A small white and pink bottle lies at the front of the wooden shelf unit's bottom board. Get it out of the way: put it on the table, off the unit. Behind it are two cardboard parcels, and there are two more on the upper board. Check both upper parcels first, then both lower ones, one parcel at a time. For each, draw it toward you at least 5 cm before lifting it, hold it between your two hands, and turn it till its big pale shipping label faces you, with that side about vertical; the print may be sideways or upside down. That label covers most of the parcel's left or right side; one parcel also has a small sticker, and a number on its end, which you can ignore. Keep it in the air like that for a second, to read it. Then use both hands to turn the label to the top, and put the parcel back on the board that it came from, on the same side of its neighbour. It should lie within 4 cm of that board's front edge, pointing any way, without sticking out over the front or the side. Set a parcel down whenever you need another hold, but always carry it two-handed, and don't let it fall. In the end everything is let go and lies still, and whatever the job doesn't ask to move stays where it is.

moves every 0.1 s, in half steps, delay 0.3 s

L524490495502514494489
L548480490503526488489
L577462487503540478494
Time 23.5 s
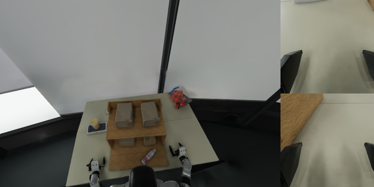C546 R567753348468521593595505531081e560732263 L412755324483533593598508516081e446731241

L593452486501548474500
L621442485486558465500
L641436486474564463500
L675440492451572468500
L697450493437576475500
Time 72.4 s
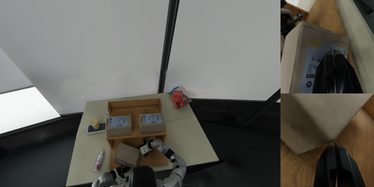C546 R491746337418557504466445576000e561715297 L478743301580543542490578439000e427713243

R528482459537518520500 L357486556520474511500
R512480460531512517500 L380490551518476509500
R504482466525510515500 L402496540514480511500
R494486466521508513500 L444502542514488507500
R488490457519506513500 L474504549518494503500
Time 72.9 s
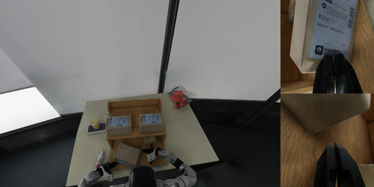C546 R501746332415545526483427567000e571715285 L453741310570543557493584445000e424709246

R475488443525508515500 L501510564522496501500
R465488432529510519500 L515518575524498501500
R461488438525508517500 L517516567520498503500
R464488450519504513500 L512520551512498505500
R477494467508502506500 L503514524506498504500
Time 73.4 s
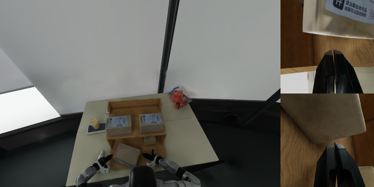C546 R498743322413527542497414550000e573717275 L447740325566531569495593463000e425715255

R487500475e495510482 L497508512
R493500482496498504500 L496504502
R495502484494498504500 L498500502
R495502484494496504500 L498498504
R497504484494498504500 L496498504
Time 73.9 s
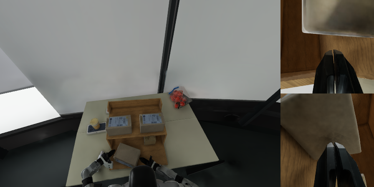C546 R494741317414519548503409541000e572721269 L449743331565528571494595468000e427720262

R497502486494498502500 L496500502
R496500490 L498500502
R498500496
hold
hold
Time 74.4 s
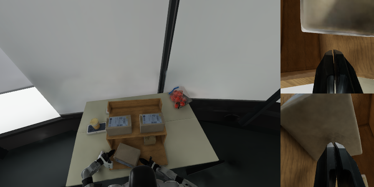C546 R494741316413518546503409542000e572721268 L449743331565528571494595468000e427721262

hold
R488502505502502500500 L520498491504502498500
R474502509504502500500 L541498482506504498500
R476496507506500502500 L543498482508506496500
R486494501508500502500 L531496487506506498500
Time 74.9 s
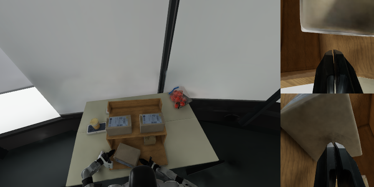C546 R493741315413518546504410543000e571722268 L449743331565528571494595469000e427721261

R486488495506498504500 L539496482504514496500
R484484493506496506500 L543498478504518494500
R488486507504496502500 L541498476504514492500
R489488520502498498500 L537500472502508492500
R486478539502498494500 L533486471504500492500
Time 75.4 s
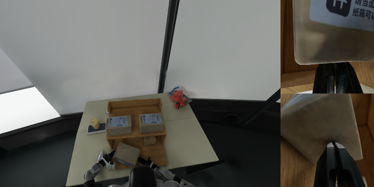C546 R491741317414517549505409540000e569724269 L452743330562526574494596471000e429723257

R484468551500498492500 L533472471504496492500
R478450553500494492500 L537450472506494490500
R474436547502490494500 L541430476511496488500
R471438533504488496500 L543428480513502489500
R469446517504486498500 L543440482510506490500
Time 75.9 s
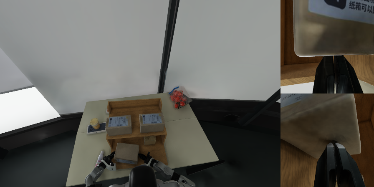C546 R491739328418526551497409541000e568724275 L451742328552525581499596471000e432724250

R470460499504486504500 L541462484508512494500
R473468487504486508500 L541474486508514494500
R471472481504486508500 L539484488506516496500
R471472481506486508500 L539486488506516496500
R471472481506486510500 L537488488506516496500
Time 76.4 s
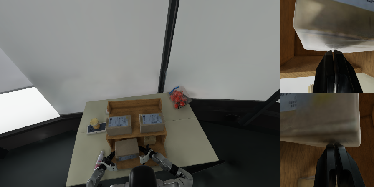C546 R491734335420532551491409541000e566723283 L451734327547521586504596474000e434724244

R471470479508486510500 L537488488506516496500
R471470481508486510500 L537488488504516496500
R471470481508486510500 L537488488504516496500
R471470479508486510500 L537488488506516496500
R471470479508486510500 L537488488506516496500
R471470481508486510500 L537488488506516496500
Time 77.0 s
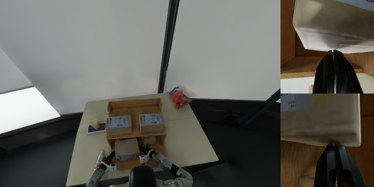C546 R491734336421533551490410542000e566723283 L451733327547521586504597474000e434724244

R471470479508486510500 L537490488504516496500
R471470479508486510500 L537490488504516496500
R471470479508486510500 L537490486504516496500
R469470479508486510500 L537490486504516496500
R469470479508484510500 L537490488506516496500
R465470470494482510500 L531488485494516494500
R460472462480480509500 L525486483480514493500
R454470452460478508500 L517482479462512488500
R452466446448476510500 L513480479453510486500
R449464436429474511500 L505482468435510483500
R449464430417474512500 L502484458423512481500
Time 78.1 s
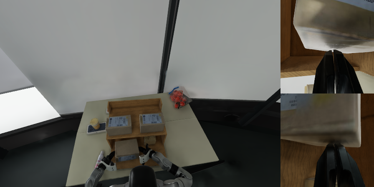C546 R490736334420541545489417555000e565723285 L450733326547532582505592461000e430719244

R449472428413476512500 L498492450419512476500
R453480428413478512500 L498498448421510474500
R459490440429484513500 L500506454435508477500
R464496450443486511500 L502508462449506480500
R470498459460488508500 L507510470465506482500
